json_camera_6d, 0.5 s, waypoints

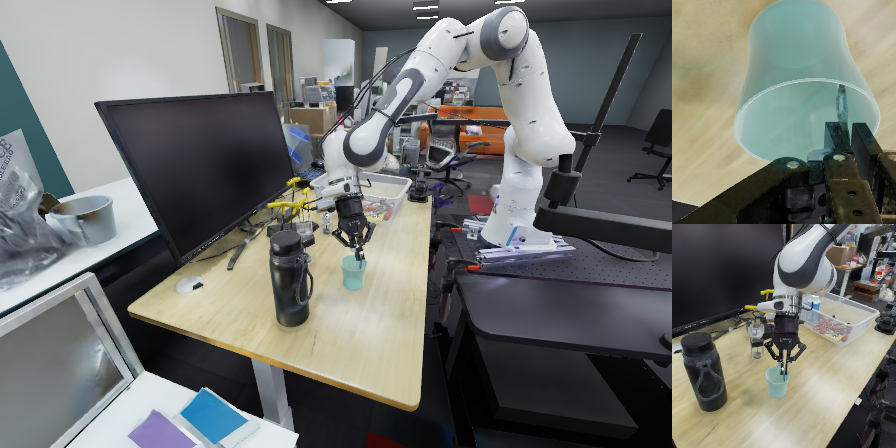R 67 90 755, 20 98 -1, 95 -19 26, 8. Camera 531, 0 -88 -47
{"arm": {"position": [0.067, 0.090, 0.755], "rotation": [-0.253, 0.065, 0.965, 0.946, -0.195, 0.261], "gripper": 0.008}}

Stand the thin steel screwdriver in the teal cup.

{"arm": {"position": [0.049, 0.099, 0.750], "rotation": [-0.273, 0.091, 0.958, 0.948, -0.145, 0.284], "gripper": 0.002}}
